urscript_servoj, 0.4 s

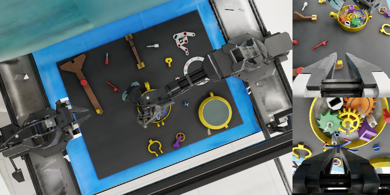R joints 5 33 -14 14 79 61, -91 -5 85, -23 -15 -96, 50 -86 2, 5. L joints 1 -66 69 -3 32 3, 2 248 202, 0 -82 -58, -100 -1 1, 15. Camera -108 43 1361, 7 -2 -100, -35 -94 0
servoj([0.0875, 0.5752, -0.2418, 0.2453, 1.3728, 1.0709]) # right
rq_move(233) # right
servoj([0.0258, -1.1514, 1.2040, -0.0448, 0.5586, 0.0442]) # left
rq_move(186) # left

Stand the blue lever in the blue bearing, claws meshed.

servoj([0.0884, 0.5958, -0.2558, 0.2314, 1.3745, 1.0689]) # right
rq_move(255) # right
rq_move(182) # left
